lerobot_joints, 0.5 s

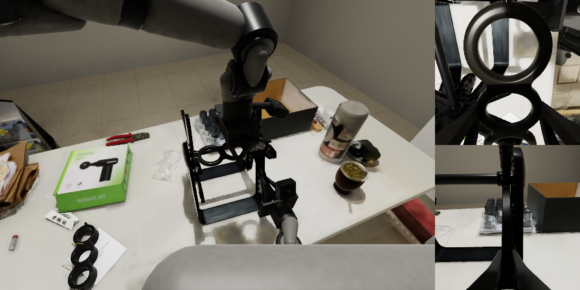R joints 43 28 -16 -128 -3 -12 4, 422 -73 159, 96 28 0, 28 -96 0, 9. L joints -99 25 -90 -100 75 66 -23, 400 24 320, -3 0 -100, -96 -29 3, 55. Torso joints 677. Base. Camera 61 60 679, 70 0 -72, 0 -100 0
{"right_j1.pos": 42.9, "right_j2.pos": 27.6, "right_j3.pos": -16.4, "right_j4.pos": -128.0, "right_j5.pos": -3.3, "right_j6.pos": -12.2, "right_j7.pos": 4.3, "right_grip.pos": 10, "left_j1.pos": -99.1, "left_j2.pos": 24.7, "left_j3.pos": -89.8, "left_j4.pos": -99.9, "left_j5.pos": 74.7, "left_j6.pos": 65.7, "left_j7.pos": -23.0, "left_grip.pos": 61, "t1.pos": 677.2, "forward.pos": 0.0, "left.pos": 0.0, "turn_left.pos": 0.0}

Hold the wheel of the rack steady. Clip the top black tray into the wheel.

{"right_j1.pos": 42.9, "right_j2.pos": 27.6, "right_j3.pos": -16.4, "right_j4.pos": -128.0, "right_j5.pos": -3.3, "right_j6.pos": -12.2, "right_j7.pos": 4.2, "right_grip.pos": 0, "left_j1.pos": -98.4, "left_j2.pos": 24.3, "left_j3.pos": -89.9, "left_j4.pos": -99.7, "left_j5.pos": 74.9, "left_j6.pos": 65.3, "left_j7.pos": -22.0, "left_grip.pos": 16, "t1.pos": 677.2, "forward.pos": 0.0, "left.pos": 0.0, "turn_left.pos": 0.0}
